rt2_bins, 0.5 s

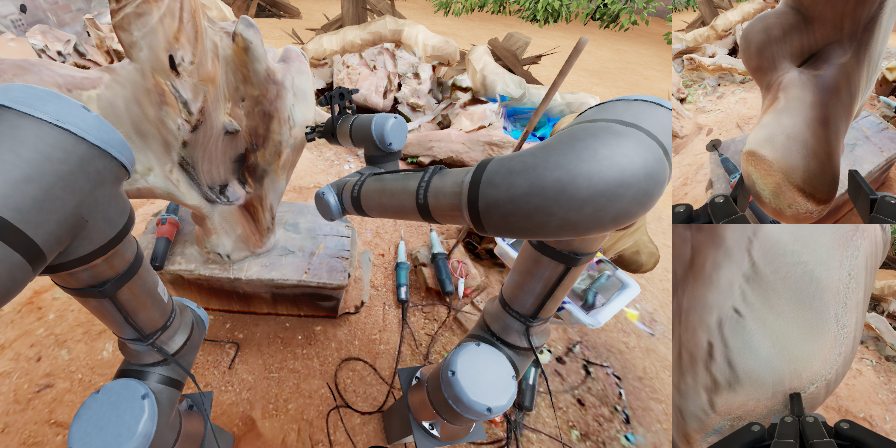R 647 -39 455, 76 50 -42, 55 -83 0, 0. L 399 539 461, 65 -57 -50, -66 -75 0, 79. Camera -100 6 891, 66 -13 -74, -12 -99 6

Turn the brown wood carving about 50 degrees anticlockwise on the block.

0 140 130 128 128 129 139 255 110 113 128 129 128 139 26
